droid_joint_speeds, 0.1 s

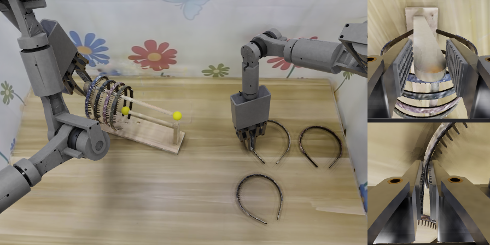R joints -1 90 -26 -40 127 76 23, 441 -173 27, -24 -17 -96, 37 -93 7, 4. L joints 9 112 -127 -84 27 142 -74, 497 298 199, 10 -17 -98, 96 -25 14, 32. Camera 29 -3 878, 48 4 -87, 7 -100 0

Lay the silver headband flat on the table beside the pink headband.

[0.00, -0.01, 0.01, 0.00, 0.01, 0.01, 0.00, 0.70, 0.00, 0.00, 0.00, 0.00, 0.00, 0.00, 0.00, 0.65]
